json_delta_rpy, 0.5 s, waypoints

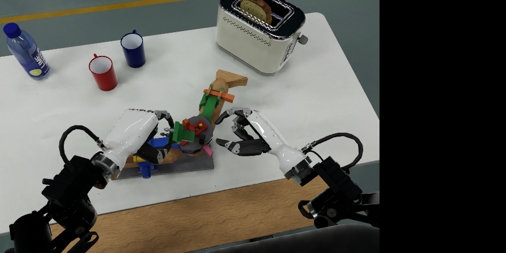R 378 -77 281, 13 98 15, 95 -17 27, 30, tips -59 124 176, -65 177 194, -64 126 142, -82 132 131, -102 138 120. L 403 19 244, 0 -77 -64, 89 -29 35, 35, tips 19 121 183, 21 192 193, 28 136 142, 50 141 136, 71 145 129. Camera 98 30 867, 46 -8 -89, -17 -99 0

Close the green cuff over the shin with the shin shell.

{"right": {"position": {"x": -3.5, "y": 18.8, "z": -19.9}, "rotation": {"roll": 1.4, "pitch": -3.2, "yaw": -4.3}, "grip": 0.38, "thumb": {"thumb_x": 0.0, "thumb_y": 0.4, "thumb_z": -0.2}, "index": {"index_x": -0.1, "index_y": -0.8, "index_z": 0.0}}, "left": {"position": {"x": 0.0, "y": -0.1, "z": 0.1}, "grip": 0.00, "thumb": {"thumb_x": 0.0, "thumb_y": -0.4, "thumb_z": 0.0}, "index": {"index_x": 0.0, "index_y": 0.1, "index_z": 0.0}, "middle": {"middle_x": -0.1, "middle_y": 0.0, "middle_z": -0.2}, "ring": {"ring_x": -0.1, "ring_y": 0.0, "ring_z": -0.1}}}
